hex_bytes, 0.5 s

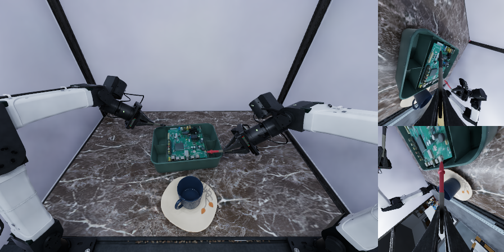R 129 400 337, -77 64 -3, 61 72 -32, 7. L -164 389 480, 74 65 19, 53 -73 44, 7. Camera 578, -1 65 76, 100 1 0

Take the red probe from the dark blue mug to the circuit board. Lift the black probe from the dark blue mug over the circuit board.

8CF7E08F282F7BE2A0FFF7F780B7F47EC802813FFF
